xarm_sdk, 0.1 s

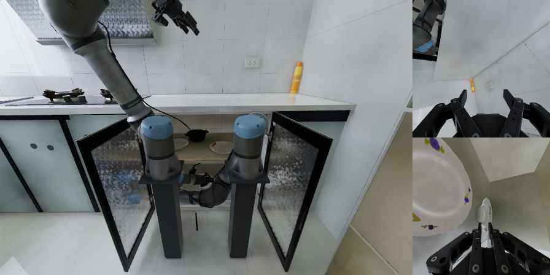R 433 -49 -636, 44 -81 -38, 7 -39 92, 20. L 314 52 343, 63 -55 -55, 75 61 25, 87. Camera -559 -12 146, 93 0 -38, 0 -100 -1
right.set_servo_cartesian([433.1, -49.2, -636.5, 112.6, -6.9, 25.5])
right.set_gripper_position(191)
left.set_servo_cartesian([314.1, 51.8, 343.0, 155.7, 52.8, 109.5])
left.set_gripper_position(846)

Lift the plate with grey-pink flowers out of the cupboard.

right.set_servo_cartesian([427.9, -75.0, -657.6, 122.5, 3.0, 21.0])
right.set_gripper_position(193)
left.set_servo_cartesian([313.9, 52.1, 342.9, 155.7, 52.7, 109.6])
